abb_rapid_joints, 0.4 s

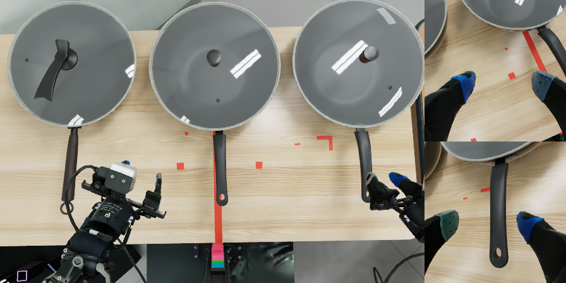R joints -22 62 1 66 82 33 -21, 270 -381 145, 72 26 -64, -1 -93 -38, 66. L joints 1 -56 22 124 -50 18 46, 293 146 215, 66 -26 -71, -36 -93 1, 65. Camera 294 -9 851, 9 1 -100, -2 -100 -2
T_ROB_R: MoveAbsJ [-21.7,62.1,1.5,66.0,82.0,32.6,-21.0], vmax, fine, tool0;
T_ROB_R: g_MoveTo 65.9;
T_ROB_L: MoveAbsJ [1.0,-56.5,21.9,123.9,-49.7,18.3,46.4], vmax, fine, tool0;
T_ROB_L: g_MoveTo 65.0;

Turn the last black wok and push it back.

T_ROB_R: MoveAbsJ [-41.2,60.5,25.2,81.5,84.5,27.4,-30.2], vmax, fine, tool0;
T_ROB_R: g_MoveTo 66.0;
T_ROB_L: g_MoveTo 66.0;
